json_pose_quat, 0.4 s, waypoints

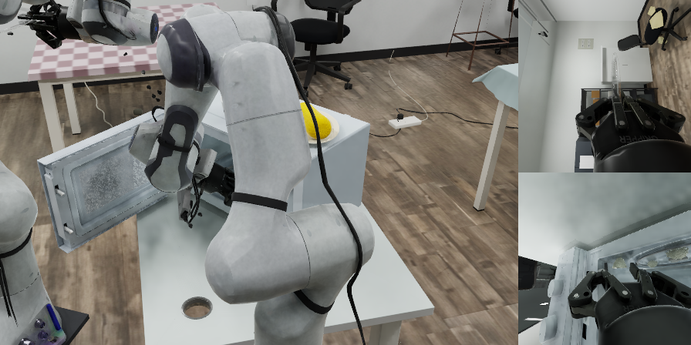R 489 -57 71, 35 -72 -60, 90 44 0, 55. L 496 525 478, -2 100 -1, 0 -1 -100, 9. Camera -612 -411 852, 82 25 -52, 30 -95 0
{"right": {"position": [0.489, -0.057, 0.071], "rotation": [0.381, 0.475, 0.757, -0.237], "gripper": 0.055}, "left": {"position": [0.496, 0.525, 0.478], "rotation": [0.704, -0.710, -0.009, 0.007], "gripper": 0.009}}

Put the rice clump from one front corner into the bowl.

{"right": {"position": [0.488, -0.057, 0.066], "rotation": [0.372, 0.480, 0.759, -0.234], "gripper": 0.015}, "left": {"gripper": 0.000}}
